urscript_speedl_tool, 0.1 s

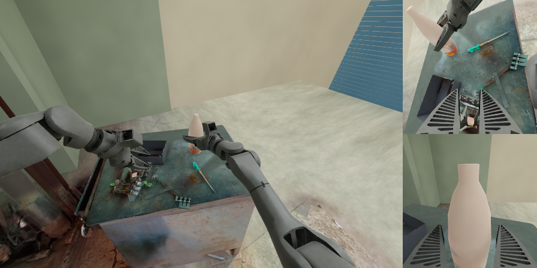R -30 506 697, -44 34 83, 88 0 47, 118. L -217 473 467, 33 82 47, 24 41 -88, 44. Base. Camera 622, 0 59 81, 100 0 0

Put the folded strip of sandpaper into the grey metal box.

speedl(in_tool([0.070, -0.020, -0.108, 0.03, 0.00, -0.03]), a=5) # right
rq_move(0) # right
speedl(in_tool([0.000, 0.000, 0.000, 0.00, 0.00, 0.00]), a=5) # left
rq_move(160) # left
set_base([0.000, 0.000, 0.00])
